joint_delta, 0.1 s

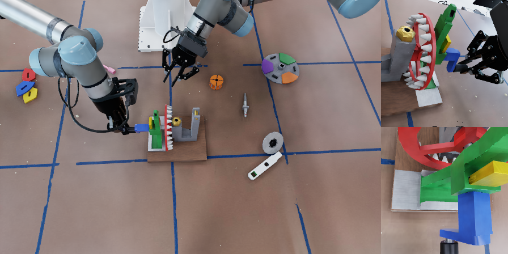R joints 34 -64 93 -61 102 -19, 507 -164 60, 28 22 -94, 96 -5 27, 22. L joints -13 -119 -100 -134 -73 -65, 367 -10 127, 48 -52 -71, -35 -85 39, 27. Camera 863 -5 804, -43 7 -90, 7 100 4

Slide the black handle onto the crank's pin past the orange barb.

R499505498498499501478 L500500500500500500499
